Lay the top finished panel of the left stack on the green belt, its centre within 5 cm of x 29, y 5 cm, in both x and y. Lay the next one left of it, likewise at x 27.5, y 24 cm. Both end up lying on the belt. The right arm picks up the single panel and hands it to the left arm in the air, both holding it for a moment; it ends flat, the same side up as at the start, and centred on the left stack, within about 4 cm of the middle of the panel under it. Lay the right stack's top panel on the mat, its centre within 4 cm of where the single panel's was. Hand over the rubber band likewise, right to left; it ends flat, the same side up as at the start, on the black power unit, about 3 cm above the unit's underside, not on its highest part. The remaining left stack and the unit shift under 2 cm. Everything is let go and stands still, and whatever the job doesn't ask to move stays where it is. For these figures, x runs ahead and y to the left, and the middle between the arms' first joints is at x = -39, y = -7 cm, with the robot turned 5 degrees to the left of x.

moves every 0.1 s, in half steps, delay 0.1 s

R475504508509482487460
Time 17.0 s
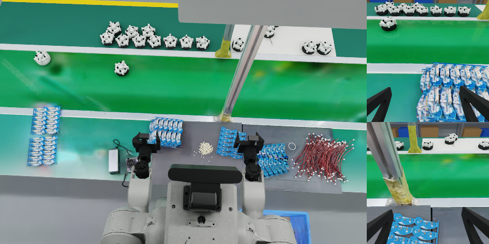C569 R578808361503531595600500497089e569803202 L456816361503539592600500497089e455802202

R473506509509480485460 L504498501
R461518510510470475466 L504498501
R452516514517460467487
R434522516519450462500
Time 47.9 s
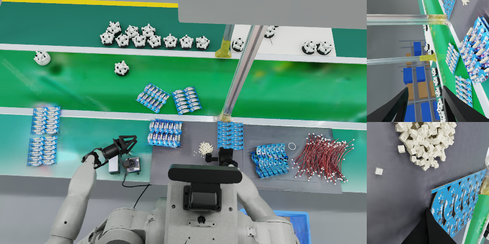C569 R554849349499578563501437578000e608801220 L445795347582518554484598491044e384772211

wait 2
R499498504
R500498508
R499496513506500501500
R499492513
R499486515
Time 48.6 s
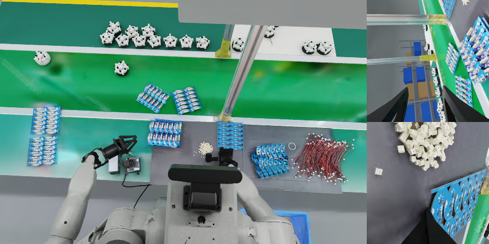C569 R554849349499577563501437577000e608801220 L445795347582518554484598491044e384772211

R500478516508500500500
R500470516512500499500
R500462518515500501500
R501454520516500500500
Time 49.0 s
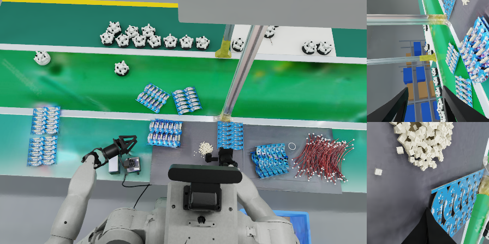C569 R554847349499576565501435576000e608800219 L445795347582518554484598491044e384772211

R503452522520500499500e493500487
R504450524524500498500e490500484
R503462522518500498500
R499470521512498499500
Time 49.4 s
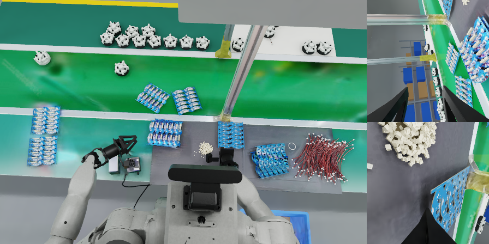C569 R554842349500571570501430571000e608800217 L445795347582518554484598491044e384772211

R501478520508500500500
R501480520508500500500
R503478520508500500500
R501480520508500500500
R501480520508500500500
R501480520510500500500
R501480520510500500500
R502470518522500499514
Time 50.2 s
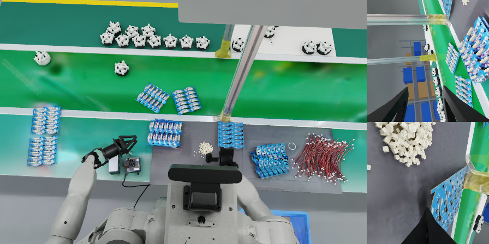C569 R554842349499571570501430571000e608799215 L445795347582518554484598491044e384772211

R501460514537500499510
R500452518545500499509
R502450526543500500500
R502458526539500499500
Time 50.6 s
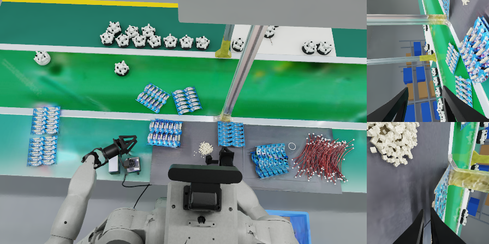C569 R554836350500552585501415552009e606798209 L445795347582518554484598491044e384772211

R502466524539498499500
R502484516522500499500
R504500509
R504504507
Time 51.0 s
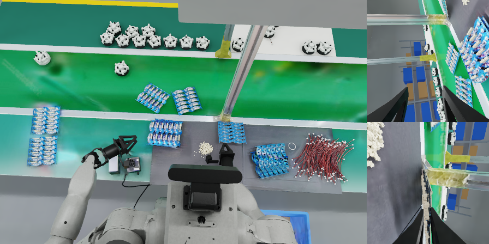C569 R554830353500536593500407536009e604798206 L445795347582518554484598491044e384772211

R504502507
R504502507
R504504507
R504504507
R504502507
R505502511515500501519
R504500516531500501519
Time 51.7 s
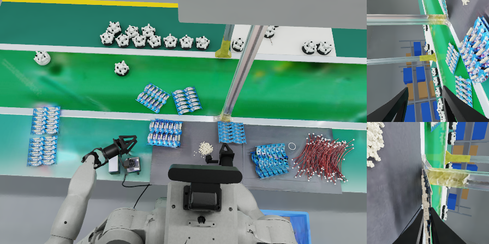C569 R554829354499531595500405531017e603798206 L445795347582518554484598491044e384772211

R504502516535500500511
R498494515535500502500
R497488505521500501500
R499492494
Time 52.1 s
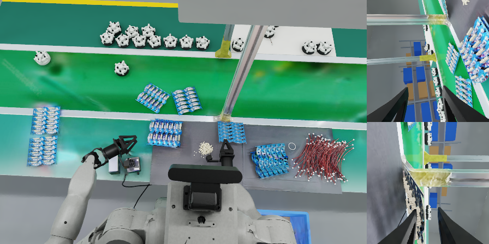C569 R554829357499510599500401510027e600799206 L445795347582518554484598491044e384772211

R499490494
R499494496
hold
hold
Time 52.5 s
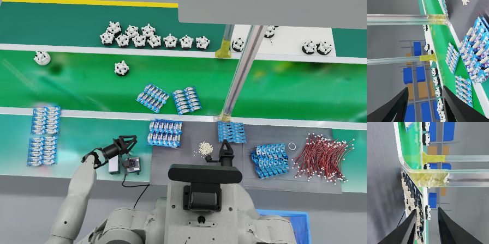C569 R554827356499510599501400510027e599799205 L445795347582518554484598491044e384772211

R501502506486502501500
R501508512471502501500
R499496513484500500500
R500488516487498499500
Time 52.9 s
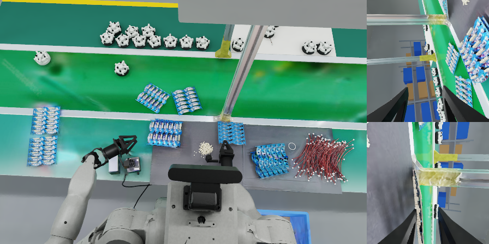C569 R554830357500523597501403523027e600799206 L445795347582518554484598491044e384772211

R499500515477500499500
R501496514484500500500
R498492519486500501500
R498502517476500502500
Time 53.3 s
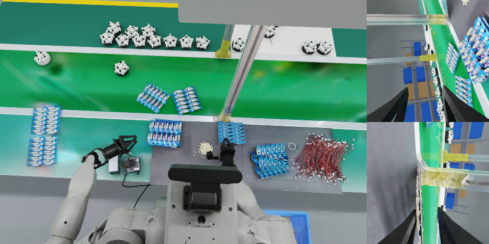C569 R555831358500537593501407537027e603800211 L445795347582518554484598491045e384772211

R498498517482500500500
R498486517
R498492507
R496500501
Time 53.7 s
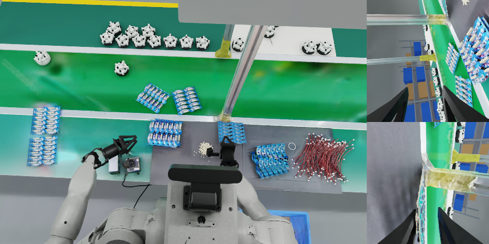C569 R555831360500544590501410544027e604801214 L445795347582518554484598491045e384772211

hold
hold
R498500500500500500473
R500500500500500500473
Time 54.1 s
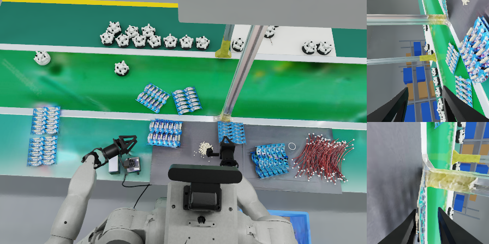C569 R555831360500545590501410545015e604801214 L445795347582518554484598491045e384772211

R500500500500500500486
R500496502502500500492
R500496502502498500493
R500496502502500500493
R498480492516500500493
R498464482531500501493
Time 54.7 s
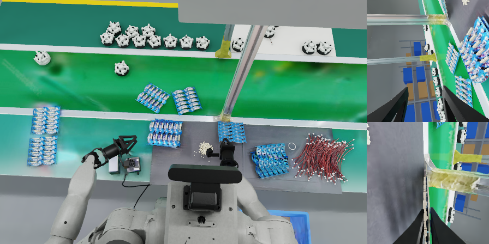C569 R554831360500543590501410543009e604800213 L445795347582518554484598491045e384772211

R498452476539498499492
R502456473535500500492
R504482483516502500493
R501504489
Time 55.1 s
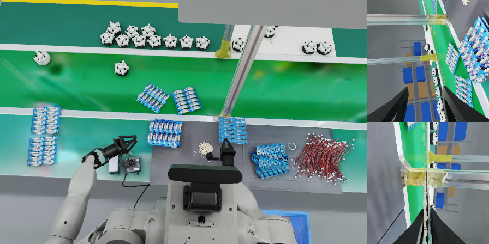C569 R554822356500519598500402519008e603798207 L445795347582518554484598491045e384772211

R499508496
hold
hold
R483488480507492502493 L521508503501500498500
R463474460515484502493 L545514505503502495500
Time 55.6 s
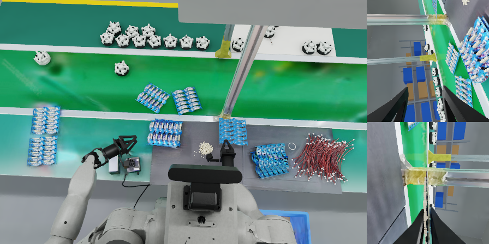C569 R554821355499518598500402518008e603797204 L446796346583518553485598491045e384772211

R456468445517482502493 L559520506502504493500e481494531
R471490458506488499493 L532500515505500497500e459474535
R464490470504486499493 L532506513504502501500e460476539
R446482474508480500493 L543508514506504499500
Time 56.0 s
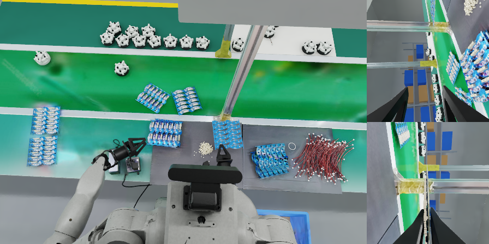C569 R545817347488510599500401510008e606794200 L455799347584514553488599492045e383773215

R438474476511476501493 L558516508503506495500
R432484482507476502493 L554514511505502495500e509522529
R432486490506476501493 L551508516507500494500e506520532
R429482497506476501493 L549508517505502497500
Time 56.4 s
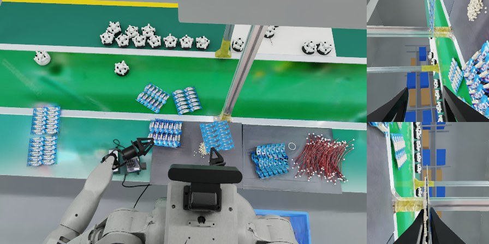C569 R531813342471504596500400504008e608794201 L467804347586509550493600494045e384775220

R457488500504484501493 L531504515
R456490498504484501493 L532504515505500497500
R438490493504480501493 L544510512505502495500
R426486494504474501493 L557514513504502493500e525532527
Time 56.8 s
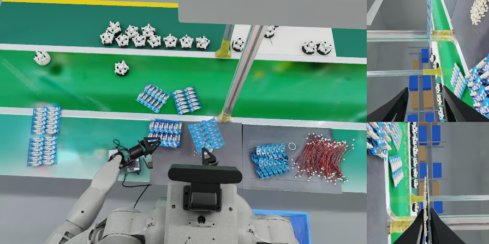C569 R520811341459501591501400501008e608795205 L475807349587507549494600496045e386780224

R454490499504484499493 L536504512505500495500e512518524
R487494505 L537504518505502497500
R503500505 L551508522505502497500
L550508519505502497500
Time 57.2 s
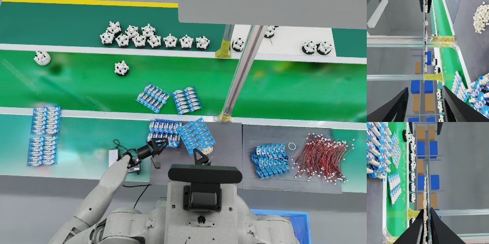C569 R513809340451499587501400500008e608797208 L486811350588503547498600498045e392786228

L548500519
L541496525
L528496522
L526492522
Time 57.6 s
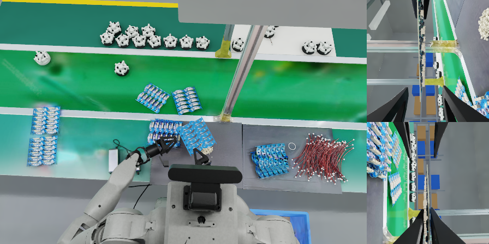C569 R513809340452499587501400500008e608797209 L493810353588501547499600499045e397791231

L528496520
L527500518
L516494515
L512496514
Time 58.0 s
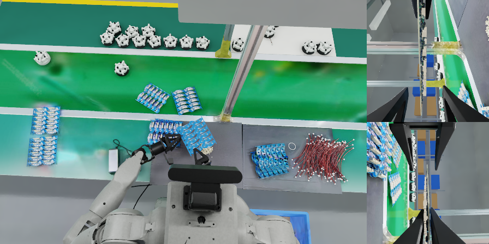C569 R513809340452499588501400500008e608797209 L498810355589500546500600500045e401794233

L514500513
L515498513
L515496511
L513498511
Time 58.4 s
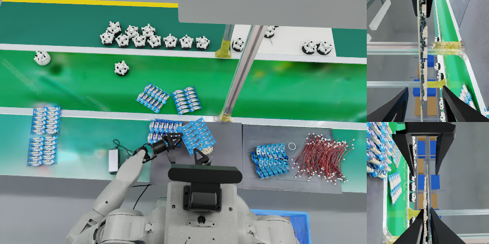C569 R513809340452499588501400500008e608797209 L500810356588501547499600500045e403795235

L514500513
L511498512
L504498509
L499498506
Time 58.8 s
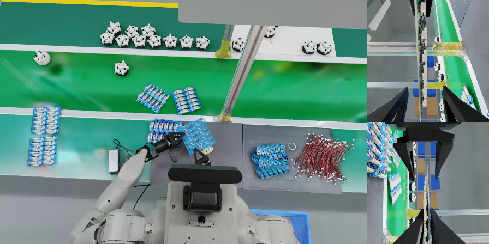C569 R513809340452499588501400500008e608797209 L502810358588501547499600500045e404796236

L499500504
hold
hold
L500498502500500500460
L500500502500500498460
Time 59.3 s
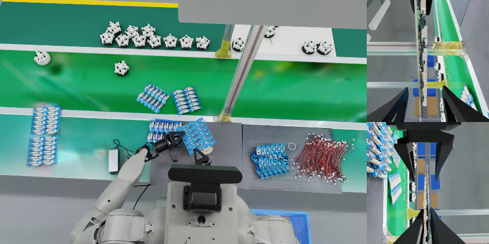C569 R513809340452499588501400500008e608797209 L502810358588501547499600500031e404796236

L500500500500500498470
L500502500500500500490
R498496500 L500502500500500500492
R498496500 L500500500500500500492
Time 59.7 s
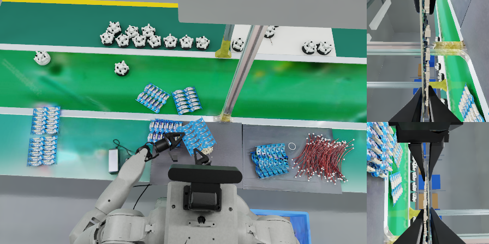C569 R513810340452500588500400500008e608797209 L502810358588500547500600500009e404796236

L500502500500500500493
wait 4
R500498500500500502540
R500498500500500502540
R500504498498500500535
R500510498496500499514 L500494500
R500510498 L500492500
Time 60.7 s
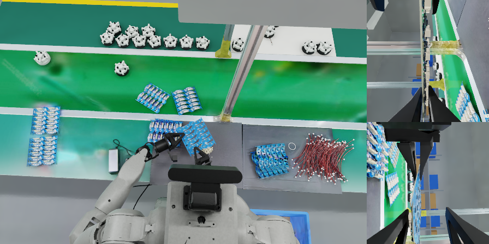C569 R513809340452498588501400499049e608797209 L501812358588502547498600499009e405796236

R500506498 L500492500
R500504498 L500494500
hold
R519502467
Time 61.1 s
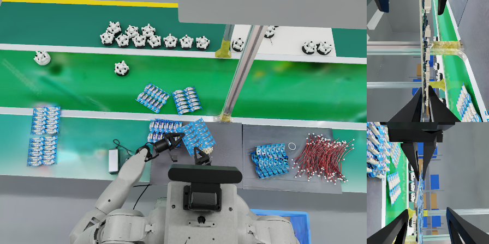C569 R513809340452499588501400499049e610795207 L502812358588502547498600499009e404796236

R536500436
R567510436497494495500 L452506516499502504492
R586522458492490492500 L403514532496506509492
R605518492493488489500 L367520547495506514492
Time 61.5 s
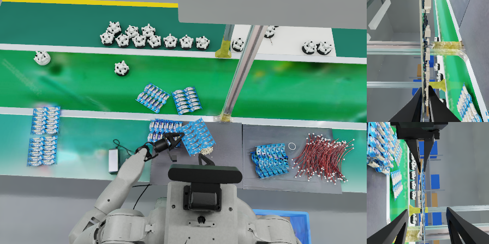C569 R524810331449502586500400502049e619788203 L496812359590502544499600498009e401794238

R570506501496492493500 L408516537499502513492
R566510502494488493500 L421512530498504509492e433450539
R543506498495490497500 L465508507497506503492e447458534
R571512503494490493500 L421518524494506510492e434444541
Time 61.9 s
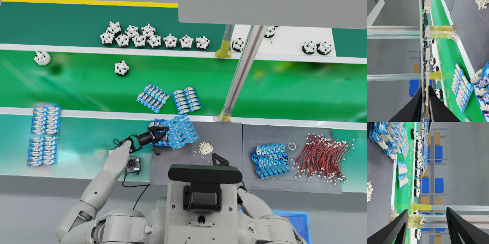C569 R538811333444506583496400505049e633779205 L482814364591507542494600496009e391787244

R557510505495494495500 L423510531499502511492
R571514505494490491500 L409506539500502510492
R549512500495490495500 L451504518
R578516506494488491500 L460526512496504509492e465462531
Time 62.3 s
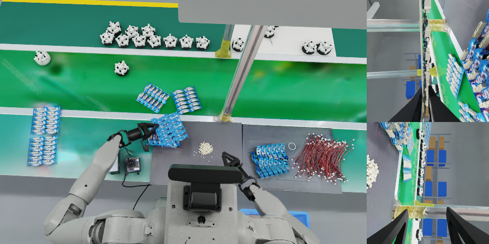C569 R552813335439511579492401508049e645768209 L466816370591512540489599495009e382779250

R604516511491486490500 L454540515495502512492e462458538
R627520514489484488500 L459548516496502516492
R633524514488482486500e584390556 L468544522499498513492
R632526511486482487500e577388561 L492552508497500511492
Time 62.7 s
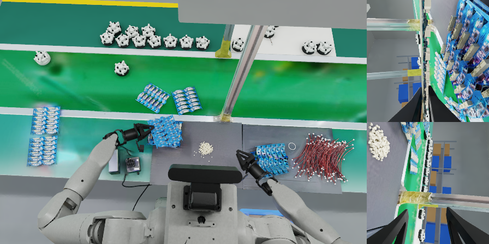C569 R571814339434517573487402511049e656755215 L459824373590521539481598492009e379776254

R637524511486480487500e568388566 L506560499496500509492e501500520
R644524514486480487500e561388571 L506540499498500507492e493490520
R651524518486480485500e551396574 L496508507
R648524517486480485500e541408572 L480496517501498506492
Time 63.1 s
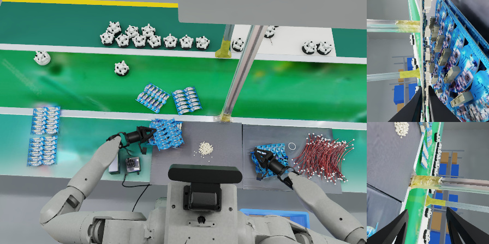C569 R594818341428526564479404516049e666739225 L463832371590523538479597490009e379776257

R648524517486480485500e528428565 L488498509
R638524515488482486500 L496504501e486484512
R628520516491484488500 L498504500e485480514
R616524519491488490500 L493498504
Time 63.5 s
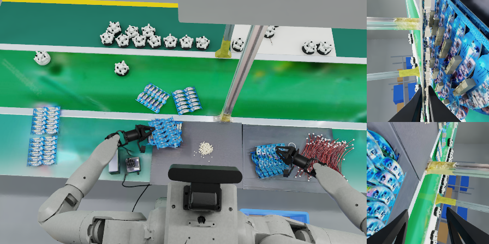C569 R621823343423538551469407522049e670729235 L462832371590524538479597489009e378774258

R612522528494490493500 L494496508
R603536532499494496500e476586502
R604560528e467610506 L503504495
R583556521e471592507 L501502496e490486509
